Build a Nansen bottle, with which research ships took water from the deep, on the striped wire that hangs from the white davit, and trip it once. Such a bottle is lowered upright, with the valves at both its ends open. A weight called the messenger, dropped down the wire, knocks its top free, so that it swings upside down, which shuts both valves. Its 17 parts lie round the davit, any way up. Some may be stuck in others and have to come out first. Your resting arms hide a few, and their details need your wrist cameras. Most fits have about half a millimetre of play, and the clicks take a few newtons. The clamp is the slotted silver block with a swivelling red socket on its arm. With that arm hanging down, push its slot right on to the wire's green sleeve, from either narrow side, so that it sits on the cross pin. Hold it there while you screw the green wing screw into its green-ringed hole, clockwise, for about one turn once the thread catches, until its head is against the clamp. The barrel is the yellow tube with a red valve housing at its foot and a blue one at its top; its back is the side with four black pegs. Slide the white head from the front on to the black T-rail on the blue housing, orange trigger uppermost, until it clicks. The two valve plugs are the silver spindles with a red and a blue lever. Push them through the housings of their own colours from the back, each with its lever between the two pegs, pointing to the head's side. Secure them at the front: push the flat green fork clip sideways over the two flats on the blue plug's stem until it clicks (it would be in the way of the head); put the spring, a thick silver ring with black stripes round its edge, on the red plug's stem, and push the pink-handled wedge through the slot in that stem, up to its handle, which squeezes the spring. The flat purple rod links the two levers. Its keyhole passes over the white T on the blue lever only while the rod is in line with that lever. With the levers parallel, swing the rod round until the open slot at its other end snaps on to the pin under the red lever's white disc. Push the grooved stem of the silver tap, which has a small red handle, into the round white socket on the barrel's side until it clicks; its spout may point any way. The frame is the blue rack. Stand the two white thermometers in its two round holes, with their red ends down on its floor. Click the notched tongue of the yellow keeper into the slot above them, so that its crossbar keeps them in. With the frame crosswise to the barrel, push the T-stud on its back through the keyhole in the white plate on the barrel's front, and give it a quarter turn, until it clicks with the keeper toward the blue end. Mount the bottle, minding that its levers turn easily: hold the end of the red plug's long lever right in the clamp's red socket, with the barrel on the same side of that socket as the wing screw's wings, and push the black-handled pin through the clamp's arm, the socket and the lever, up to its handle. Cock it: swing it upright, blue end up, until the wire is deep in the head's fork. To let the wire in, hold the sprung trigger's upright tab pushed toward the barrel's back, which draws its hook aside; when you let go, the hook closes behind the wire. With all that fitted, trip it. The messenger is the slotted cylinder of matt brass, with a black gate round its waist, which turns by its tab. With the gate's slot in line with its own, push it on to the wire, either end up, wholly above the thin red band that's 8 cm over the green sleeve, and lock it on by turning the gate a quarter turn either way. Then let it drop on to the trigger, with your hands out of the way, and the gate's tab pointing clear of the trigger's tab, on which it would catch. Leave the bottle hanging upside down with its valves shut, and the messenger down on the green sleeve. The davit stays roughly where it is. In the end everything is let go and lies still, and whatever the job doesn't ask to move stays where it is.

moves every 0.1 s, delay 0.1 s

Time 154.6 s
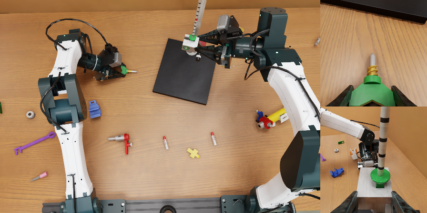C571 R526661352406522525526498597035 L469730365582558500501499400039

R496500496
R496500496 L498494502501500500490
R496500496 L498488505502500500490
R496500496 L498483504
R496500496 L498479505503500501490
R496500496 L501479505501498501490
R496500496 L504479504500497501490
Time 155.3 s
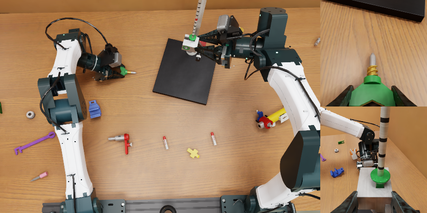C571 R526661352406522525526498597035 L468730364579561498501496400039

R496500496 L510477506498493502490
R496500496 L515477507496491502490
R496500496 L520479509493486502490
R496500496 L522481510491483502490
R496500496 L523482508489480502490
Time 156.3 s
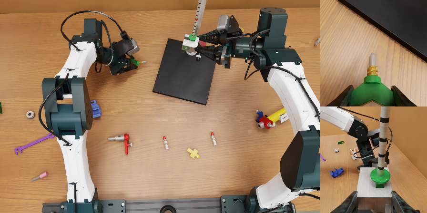C571 R526661352406522525526498597035 L481722370567572519540487409039

R496500496 L522477502489473492490
R496500496 L522477501489473491490
R496500496 L522476499489474489490
R496500496 L522475498490474488490
R496500496 L521474496491475486490
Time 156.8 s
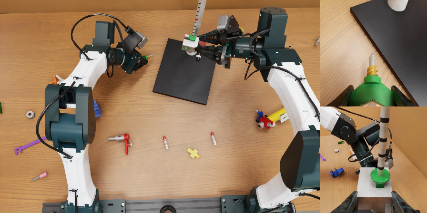C571 R526661352406522525526498597035 L489715370563570535566477429039

R496500496 L520473495492475485490
R496500496 L519473494492476483490
R496500496 L518473493492477482490
R496500496 L517474491492478480490
R496500496 L516474490492479479490
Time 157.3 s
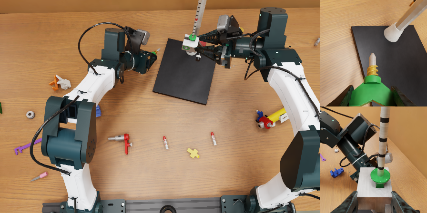C571 R526661352406522525526498597035 L496706368561560552579461452039

R496500496 L515473489492481478490
R496500496 L515473488492482478490
R496500496 L514473487493483477490
R496500496 L513473486493484476490
R496500496 L511474485493486476490
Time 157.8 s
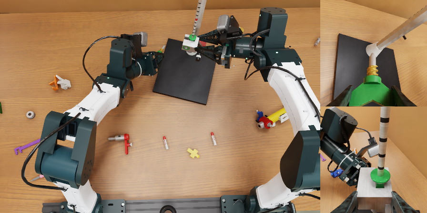C571 R526661352406522525526498597035 L501696363561546564574438473039

R496500496 L510474485493487475490
R496500496 L509474484493488475490
R496500496 L509474482493489474490
R496500496 L507475481493491474490
R496500496 L506476481493492474490
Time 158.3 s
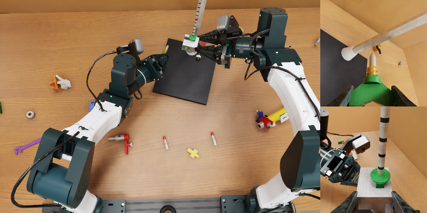C571 R526661352406522525526498597035 L505686355562529572554417487039

R496500496 L505477481492493474490
R496500496 L505477480493494473490
R496500496 L504477479493495473490
R496500496 L503478478493496473490
R496500496 L502479478492497473490
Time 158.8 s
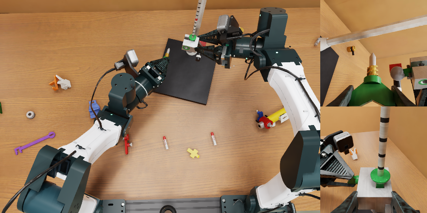C571 R526661352406522525526498597035 L506677346562512577524403496039

R496500496 L501479478493498473490
R496500496 L500480477493499473490
R496500496 L499481477493500473490
R496500496 L499482477493501474490
R496500496 L500483478493502475490
